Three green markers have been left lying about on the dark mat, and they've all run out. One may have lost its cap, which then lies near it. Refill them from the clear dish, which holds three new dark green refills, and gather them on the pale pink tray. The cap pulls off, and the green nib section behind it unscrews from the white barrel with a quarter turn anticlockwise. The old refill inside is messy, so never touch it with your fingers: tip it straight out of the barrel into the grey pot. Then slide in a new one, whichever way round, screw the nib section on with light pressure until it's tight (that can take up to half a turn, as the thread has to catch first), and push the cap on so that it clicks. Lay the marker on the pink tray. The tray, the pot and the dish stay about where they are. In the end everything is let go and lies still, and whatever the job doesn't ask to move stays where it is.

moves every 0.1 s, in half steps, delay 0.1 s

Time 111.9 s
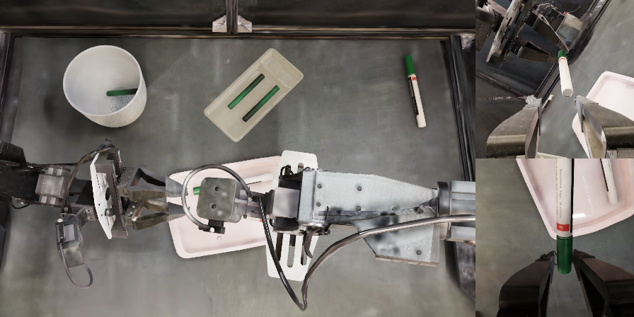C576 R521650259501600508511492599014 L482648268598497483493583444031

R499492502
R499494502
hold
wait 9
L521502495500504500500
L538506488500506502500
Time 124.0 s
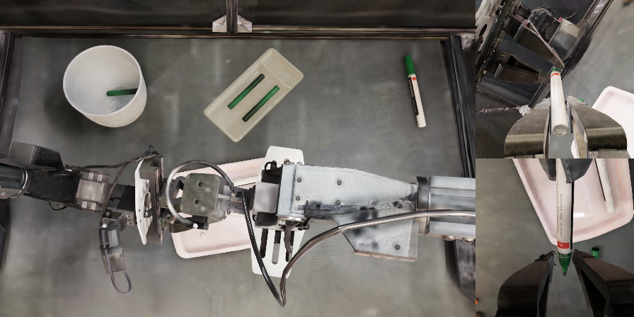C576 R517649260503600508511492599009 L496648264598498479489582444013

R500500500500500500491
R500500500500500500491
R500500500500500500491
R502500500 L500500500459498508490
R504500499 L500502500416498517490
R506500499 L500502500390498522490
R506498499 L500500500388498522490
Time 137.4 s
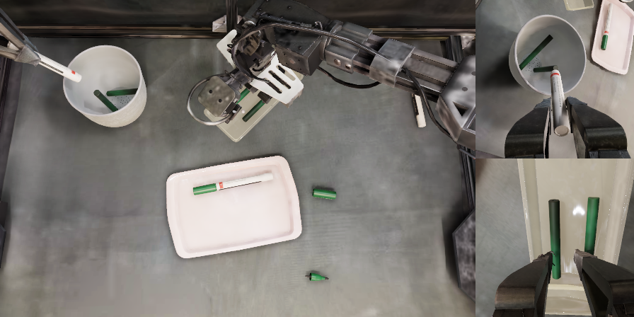C576 R515674319500600500426500567018 L430631316560580489544456421013

R508526492497500495500 L515476509513502528490
R506522492497500495500 L513476509513502528490
R503512495 L513476509514502530490
R503506497 L513480509511502518490
L510484508508502508490
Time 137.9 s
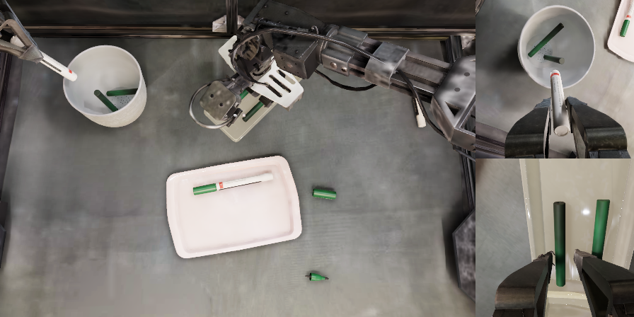C576 R516677319502600498426503567018 L432629315543590492549469419013

L505486511506500500490
L505488511
L505488511
L507488511
L506488509
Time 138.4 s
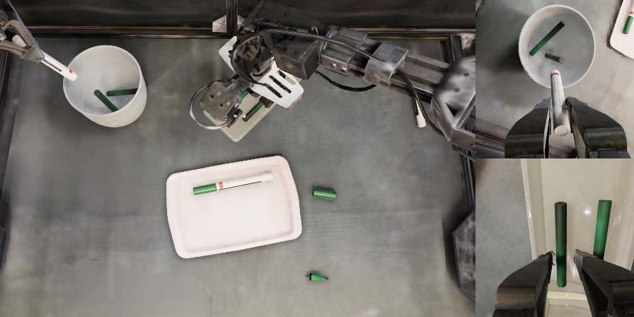C576 R516677318502600498426503567018 L433628316543590493549470418013

L504492507
L501496504
hold
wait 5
L523502478494502485490
R498502500 L543502458488502470490
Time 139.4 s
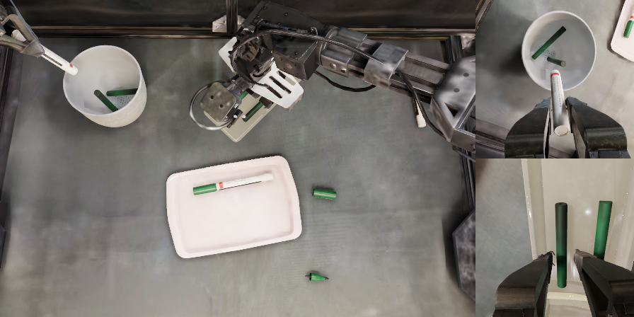C576 R516677318502600498426503567018 L434627316545589494549469418013

R498502500500500500482 L558504442481504459490
R500502500500500500482 L560508435477504458490
R499492502500500500492 L560508433473502459490
R498484500500500500492 L560508433471502460490
R498466499500500500492 L560506433469502460490
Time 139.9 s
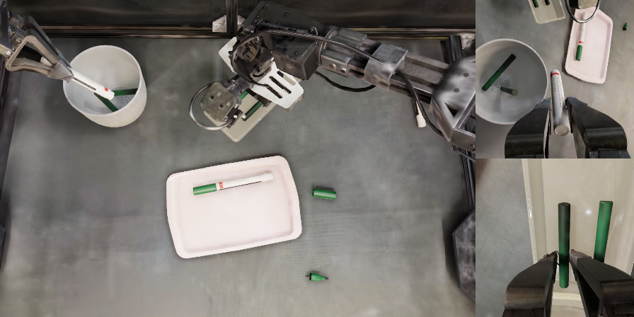C576 R517677318503600497426504567009 L447626305570569481533446423013

R495450497 L560506433467504461490
R499436480506512507492 L561512431464506464490
R503426462511522510492 L563512431463506466490
R512436441514524513492 L562512429461506467490
R517450428513522511492 L560512429459506467490
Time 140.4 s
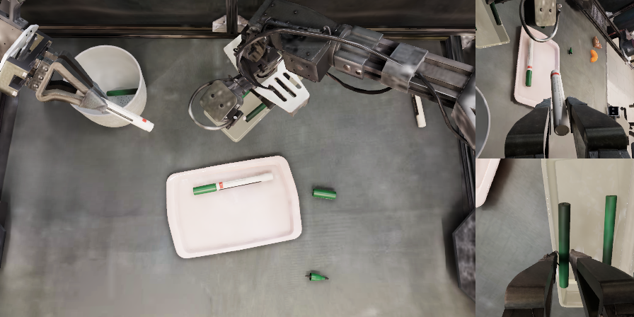C576 R519668310501600501435499576009 L461625292586538466510422438013

R521458427511522512492 L560510429459504469490
R523462428511522512492 L559508430460502471490
R515472455509514510492 L539510449472502480490
R515474455507514511492 L537510449475500484490
R519472446507518511492 L544510446475498482490
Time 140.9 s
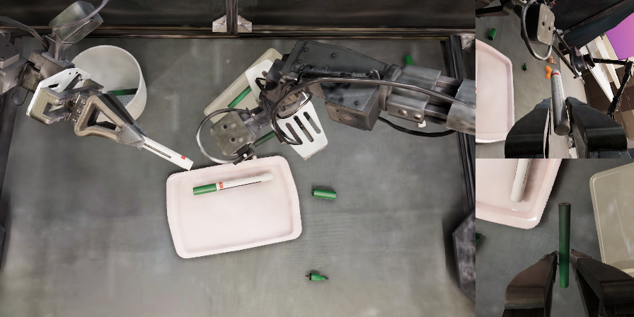C576 R524662296495600507448491585009 L472625282591514460493411455013

R514476457504514509492 L533510452480500486490
R513476451504512509492 L536512446483498490490
R519476446505516511492 L542510446485494489490
R513478455504512509492 L532512455488496493490
R514478449504510509492 L536518448490496494490
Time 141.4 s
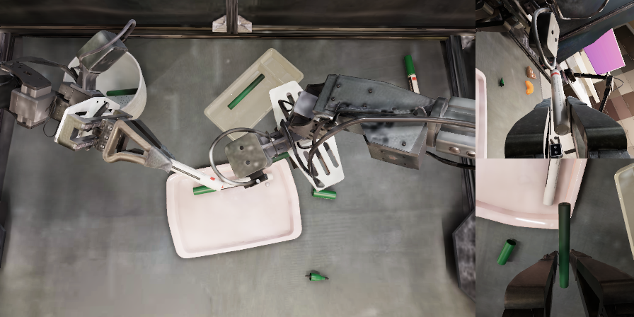C576 R527658285490599511459486590009 L482625272592501461485408463013

R519478444503514512492 L541522449490492494490
R514482457502510510492 L530522455491494498490
R514482451501510510492 L526542454486494501490
R521480443501514512492 L525564467478490501490
R522474431500514515492 L516584473474484504490
